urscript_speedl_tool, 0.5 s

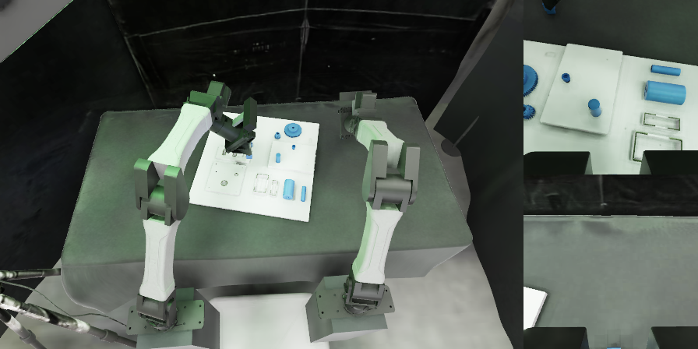R 270 863 674, -5 71 70, 100 1 7, 9. L -58 781 547, 70 71 0, 0 0 -100, 6. Camera 889, -2 86 51, 100 2 0

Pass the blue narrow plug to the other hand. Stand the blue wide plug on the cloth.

speedl(in_tool([-0.001, -0.001, -0.004, 0.00, 0.00, 0.00]), a=5) # right
rq_move(157) # right
speedl(in_tool([0.000, 0.000, 0.000, 0.00, 0.00, 0.00]), a=5) # left
rq_move(255) # left
